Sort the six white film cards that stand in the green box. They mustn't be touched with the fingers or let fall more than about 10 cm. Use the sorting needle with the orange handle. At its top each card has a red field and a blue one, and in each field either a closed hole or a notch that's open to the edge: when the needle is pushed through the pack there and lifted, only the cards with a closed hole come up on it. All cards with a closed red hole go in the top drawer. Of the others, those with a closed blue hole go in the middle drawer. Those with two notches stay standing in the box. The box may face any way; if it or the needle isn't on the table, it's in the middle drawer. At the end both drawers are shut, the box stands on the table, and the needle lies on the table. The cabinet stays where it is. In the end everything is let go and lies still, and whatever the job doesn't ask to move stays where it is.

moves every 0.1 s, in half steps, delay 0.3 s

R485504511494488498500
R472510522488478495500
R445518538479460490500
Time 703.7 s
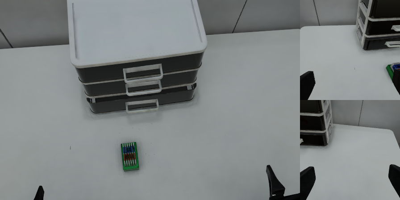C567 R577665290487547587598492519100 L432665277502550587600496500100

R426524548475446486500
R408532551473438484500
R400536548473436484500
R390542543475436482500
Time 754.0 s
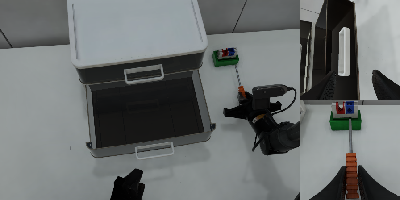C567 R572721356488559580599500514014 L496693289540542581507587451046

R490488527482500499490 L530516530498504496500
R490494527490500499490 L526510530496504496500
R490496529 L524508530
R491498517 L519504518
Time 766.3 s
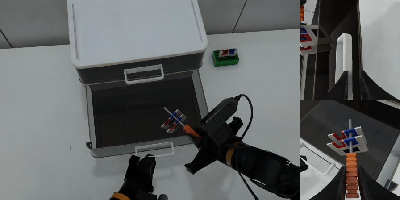C567 R528681310452572550573501568014 L503698300542541581508587451013

R537510463496500496490
R539512463496500494490
R539512465496500494490
R539512463496500494490
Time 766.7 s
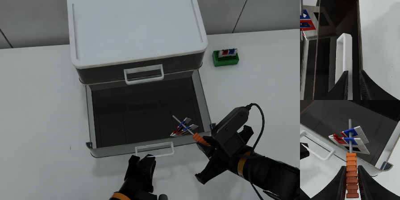C567 R533680304451572550573502569014 L503698300542541581508587451013

R539512463496502494490
R539512465496502494490
R541512467496502494490
R541516467497502492490
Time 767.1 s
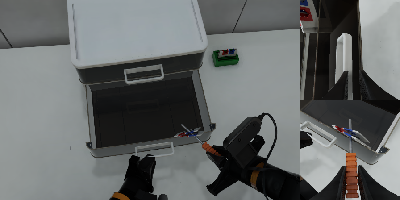C567 R538679298451572549572502569014 L503698300542541581508587451013

R541520469495502490490
R533522483497504490490
R525526492497504488490
R518528497497504488490
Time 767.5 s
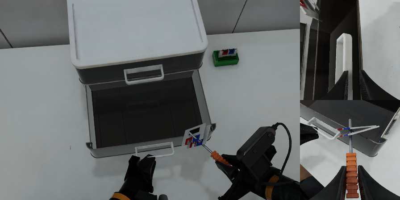C567 R542676292448570549571504570014 L503698300542541581508587451013

R516528499497504488490
R516526501497504488490
R516526501497504488490
R512524499497502490490
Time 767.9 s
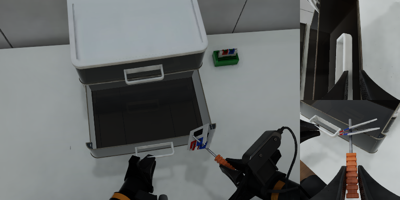C567 R543676291448570549571504570014 L503698300542541581508587451013

R510522499497502490490
R510520499499502492490
R508516499498502494490
R506512500498502494490
R504506500
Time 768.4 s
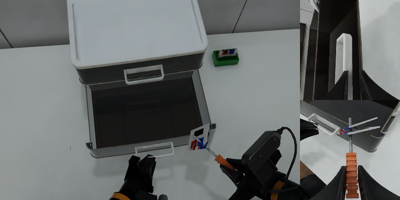C567 R544678291449571549571503570014 L503698300542541581508587451013

hold
hold
hold
R496496500
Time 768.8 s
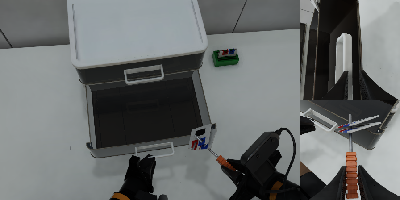C567 R545679291452573549572501569014 L503698300542541581508587451013

R496496500
R496496498
R496496498
R496498500
hold
R496496500
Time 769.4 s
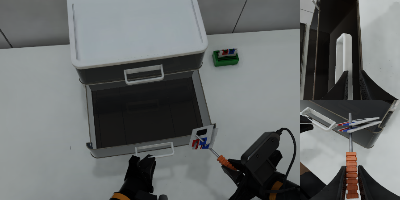C567 R545680291452573549573501569014 L503698300542541581508587451013

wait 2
R487492511502502506490
R476488522501506510490
R466482529503508514490
R457474533507508517490
R453466536506508521490
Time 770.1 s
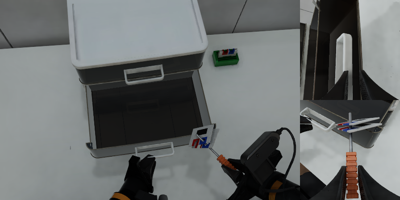C567 R545680293454573550574502567014 L503698300542542581508587451013

R450460542508512525490
R446452550506518529490
R441446555504522530490
R439444559503526532490 L497498518502500500500
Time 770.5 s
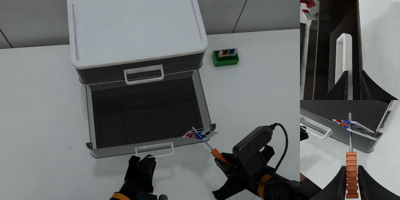C567 R541681297455573552579505561014 L503698300542542581508587451013

R439444559503528532490 L493498534504500500500
R439446561501528532490 L492498548506502500500
R441446561501528532490 L492500554506502500500
R446448554502524530490 L494500552508502501500
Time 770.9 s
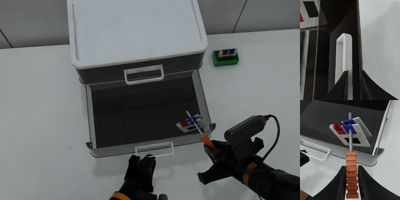C567 R534678305457569558587515548014 L503698302542541581508587451013

R450450546502522526490 L494500550508500503500
R463458531504512520490 L495500532506500502500
R476462520507504515490 L499500516
R485466513509498511490 L500500506
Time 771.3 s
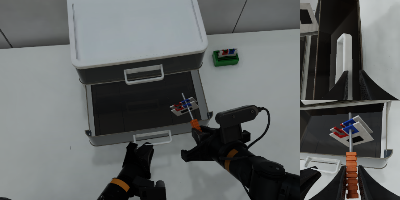C567 R527676313460567562592525531014 L502698310542539582508588454013

R485466511509498509490
R485466511509496509490
R485466509509496509490
R487472507507496509490
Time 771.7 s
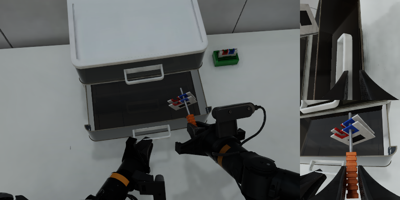C567 R526675314461567564592527528014 L502698312542539582508589454013

R492480503504498506490
R496486502
R498492500
hold
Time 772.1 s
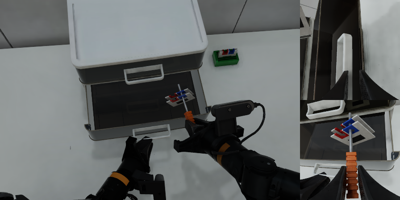C567 R524672315458564565591529530014 L502698312542538582508589454013

hold
hold
hold
hold
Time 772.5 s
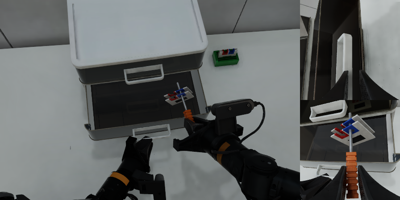C567 R524671316458563565591530530014 L501698312542538582508589455013

hold
R500518500492500497490
R500534498482500495490
R500552498475498492490
R498566498469498489490
R496564498471498490490
R496558498475498490490
R496538500485498493490
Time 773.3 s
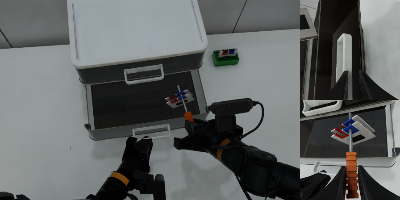C567 R525677315460571558591531526014 L501698312542538582508589455013

R496522500492498495490
R496510500
R498508502
R498508502
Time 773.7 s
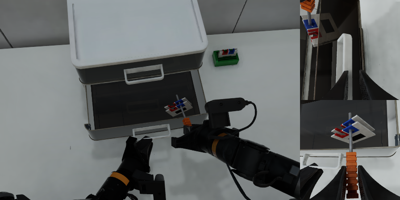C567 R524683315462578550592530523014 L501698312542538582508589455013

R498508502
R498506500
hold
hold
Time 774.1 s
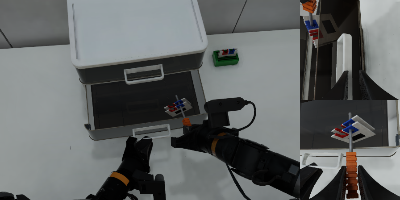C567 R524684315462578549593530523014 L501698312542538582508589455013

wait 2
R503498488
R506498476
R511496467
R519498459
R525500460
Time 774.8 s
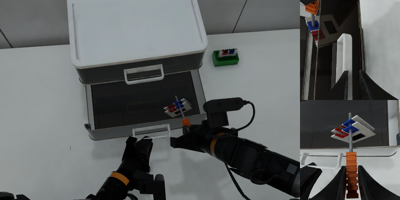C567 R524684314462578549592530523014 L501698312542538582508589455013

R525502460
R525502460
R525502460
R527502462498502496490
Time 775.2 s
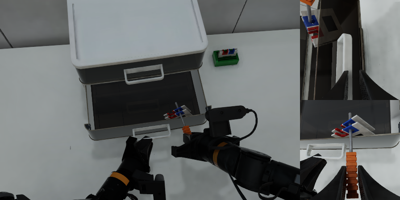C567 R524682308461578549592531524014 L501698312542538582508589455013

R527502464
R527502464
R527502462
R524504476
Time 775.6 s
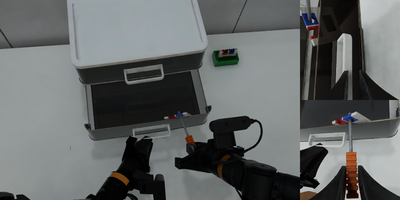C567 R526681302460578548592532524014 L501698312542538582508589455013

R521506490
R518508499
R518506501
R518506501
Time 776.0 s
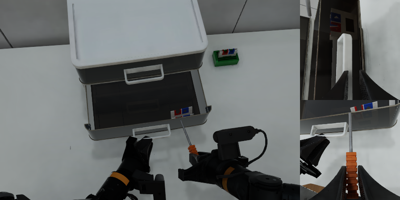C567 R527681297460579547592532524014 L501698312542538582508589455013

R514506501
R508504501
hold
hold
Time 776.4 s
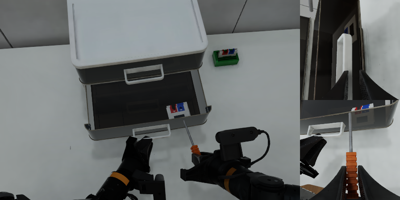C567 R529682297462579548592530523014 L501698312542538582507589455013

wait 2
R513490517506498500490 L498500520
R523482536514498503490 L495500538504500500500
R553480566524498498490 L491498563506500500500
R575482588533498493490 L488498577508500501500
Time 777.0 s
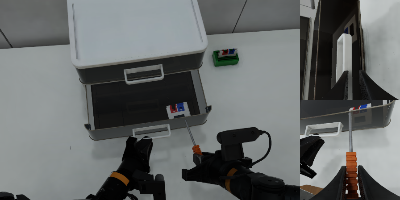C567 R530681297462579549593530523014 L501698313542538582507589455013

R591504596537496483490 L487498587510500501500
R595526594540494477490 L487496589510500501500
R579572571528484474490 L487496585510500501500
R558604551518476473490 L488496579508500501500
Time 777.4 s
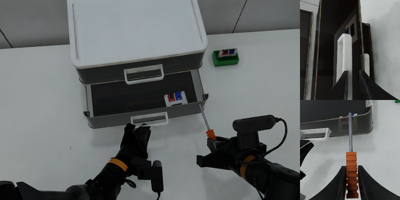C567 R543680310467572561594522525014 L500698325542535584507591459013

R539626533508470479490 L491496565508500501500
R530638526499466482490 L492496556506500500500
R524626528499464488490 L494494544
R519614534500464494490 L495494538504500500500
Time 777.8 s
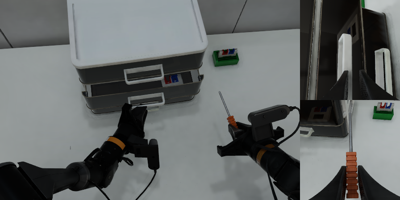C567 R556696320473570566594504534014 L498698338541531585506593463013

R515596535504472500490 L496494526
R513584535506478504490 L496494520
R508570525508488505490 L499494512
R507560519508496505490 L499494508
